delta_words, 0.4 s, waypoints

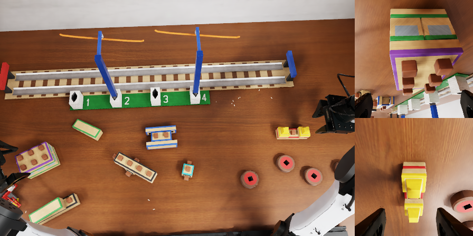R 411 807 307, -28 96 1, 1 1 -100, 48. L -438 798 189, 41 84 35, -54 -8 84, 81. Camera 899, 0 93 37, 100 0 0

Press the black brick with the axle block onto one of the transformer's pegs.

R right 0 open 1 L left 11 up 25 away 7 tipnear 5 cw 7 tipleft 1 close 31
